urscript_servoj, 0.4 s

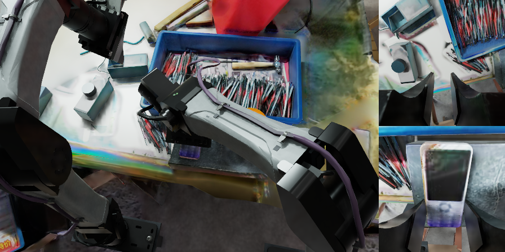R joints 55 111 86 -53 16 52, 241 80 77, 34 2 -94, 2 -100 -1, 51. L joints 10 99 101 -68 13 26, 369 275 217, 43 -15 -89, -31 -95 1, 24. Camera -6 -10 693, 42 15 -90, 18 -98 -8
servoj([0.9622, 1.9293, 1.5011, -0.9229, 0.2752, 0.9152]) # right
rq_move(105) # right
servoj([0.1830, 1.7195, 1.7573, -1.1902, 0.2289, 0.4497]) # left
rq_move(185) # left

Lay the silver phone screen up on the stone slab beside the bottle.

servoj([0.9646, 1.9312, 1.5026, -0.9463, 0.2793, 0.9187]) # right
rq_move(224) # right
rq_move(184) # left
